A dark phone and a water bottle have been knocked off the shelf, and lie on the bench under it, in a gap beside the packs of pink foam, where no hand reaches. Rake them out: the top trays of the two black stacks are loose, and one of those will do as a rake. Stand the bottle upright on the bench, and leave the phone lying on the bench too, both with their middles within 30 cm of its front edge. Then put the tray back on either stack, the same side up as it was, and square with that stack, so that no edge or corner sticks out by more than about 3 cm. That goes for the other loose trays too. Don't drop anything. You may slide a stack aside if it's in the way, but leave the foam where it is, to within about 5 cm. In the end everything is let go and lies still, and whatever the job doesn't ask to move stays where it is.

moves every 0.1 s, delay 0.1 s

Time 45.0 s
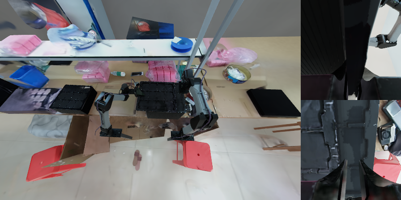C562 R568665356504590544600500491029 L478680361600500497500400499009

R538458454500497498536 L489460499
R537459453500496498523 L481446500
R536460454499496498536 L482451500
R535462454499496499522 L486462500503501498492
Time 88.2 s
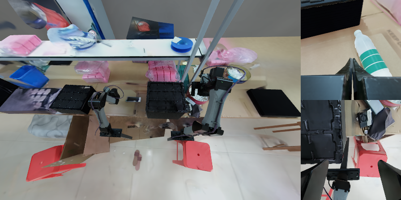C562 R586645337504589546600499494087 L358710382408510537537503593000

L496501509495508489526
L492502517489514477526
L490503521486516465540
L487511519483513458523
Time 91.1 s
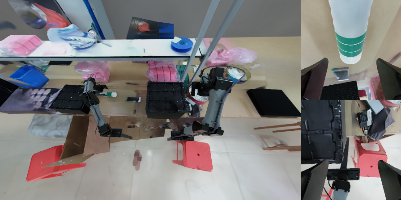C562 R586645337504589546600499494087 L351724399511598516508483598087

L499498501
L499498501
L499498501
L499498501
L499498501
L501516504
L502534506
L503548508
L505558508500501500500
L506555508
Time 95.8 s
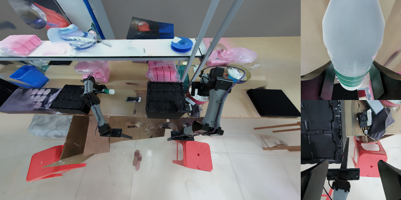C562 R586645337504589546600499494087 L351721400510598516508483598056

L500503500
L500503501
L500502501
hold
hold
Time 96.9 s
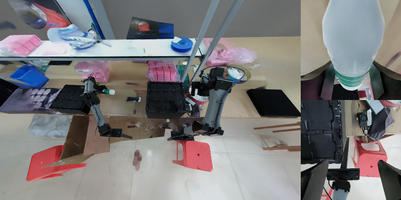C562 R586645337504589546600499494087 L352724398505599514512485598056

L482457514519517546490
L479452518521515548490
L477457515520513548490
L475463511518508549490
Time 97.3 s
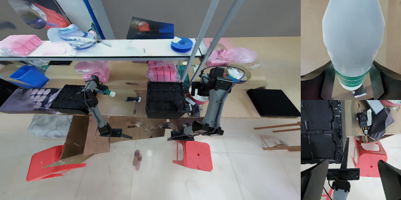C562 R586645337504589546600499494087 L356714395476593529537481591056

L474466510518505550490
L474463510520501552490
L474457511523498552490
L475452510527492552490
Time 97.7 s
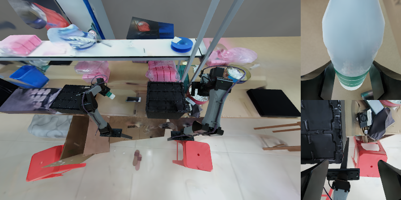C562 R586645337504589546600499494087 L359714389450577540554492584056

L475448509530488552490
L477450503532481550490
L480453497533477547490
L484464491532473541490
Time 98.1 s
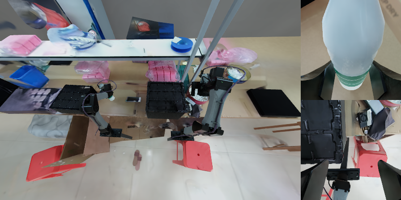C562 R586645337504589546600499494087 L360713386428547551558502581056

L488479484531470537490
L490503482523473529490
L493523478515477522490
L492528478510481515490
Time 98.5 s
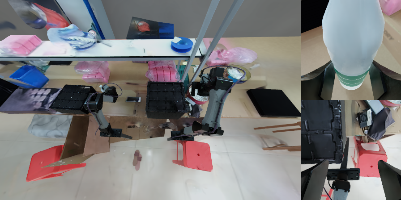C562 R586645337504589546600499494087 L361714387415519549551504586056

L490522482509484509490
L487507487511485506490
L487505489511486505490
L488510488508487505490
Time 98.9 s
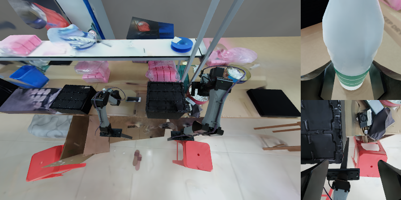C562 R586645337504589546600499494087 L362721385413514547548505588056

L488513488505488505490
L489513488503489504490
L490513489502490503490
L491513488501491503490
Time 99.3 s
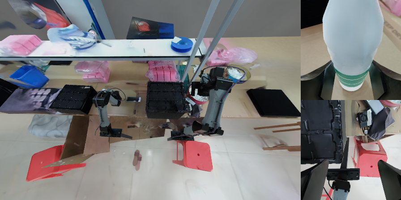C562 R586645337504589546600499494087 L361721385411511545545502589056

L491513488500491503490
L491513488500491503490
L491513489500491503490
L492513489500492502490
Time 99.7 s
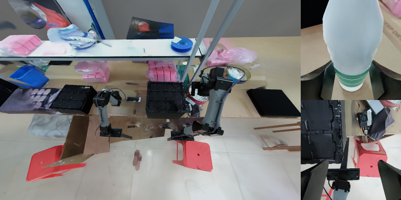C562 R586645337504589546600499494087 L361721385410509543543500590056

L493512489498494502490
L496512490496496501490
L496512492495498501490
L497512492494499501490
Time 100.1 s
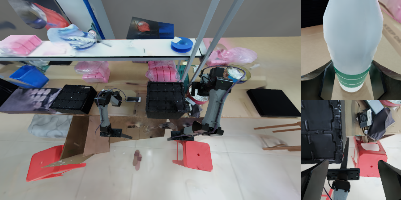C562 R586645337504589546600499494087 L360721384408507539539497592056

L497511493494499501490
L498511493493500500490
L498511494493500500490
L498511494493500500490
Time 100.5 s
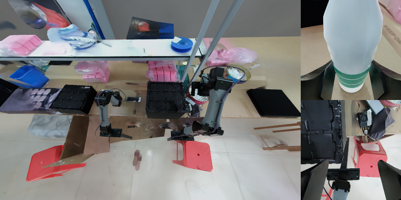C562 R586645337504589546600499494087 L360721384408506539538496592056

L498510494493500500490
L498510494493500500490
L498510494493500500490
L498510494493500501490
L498510494493500501490
L498510494493500500490
L498510494494500500490
L498510494493500501490
L498510494493500501490
L498510494493500500490
L501506499494500500490
L504503504493500501490
L504503503493500501490
L503503502494501500490
L503503501496502500490
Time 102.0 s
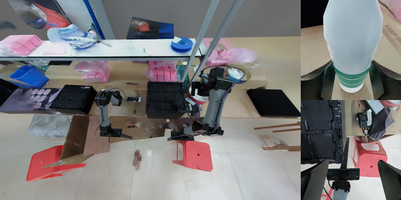C562 R586645337504589546600499494087 L360721385407506537537498593056

L503503500496502500490
L503503500496502500490
L503503501496502500490
L503503500496502500490
L503503500496502500533
L503503501496502500533
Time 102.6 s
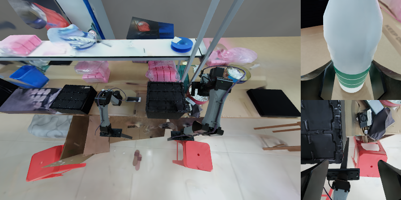C562 R586645337504589546600499494087 L360721385407507537537498593058

L503503501496502500528
L504495504502502499500
L504491507506502499500
L503490507507502499500
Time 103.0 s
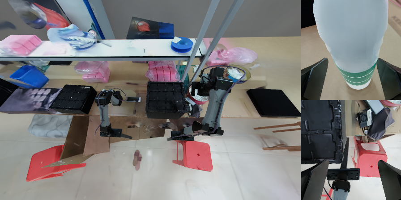C562 R586645337504589546600499494087 L360725383407510536537508593087

L503490506506502499500
L518479499506501499500
L533470491506501499500
L541456486505500499500
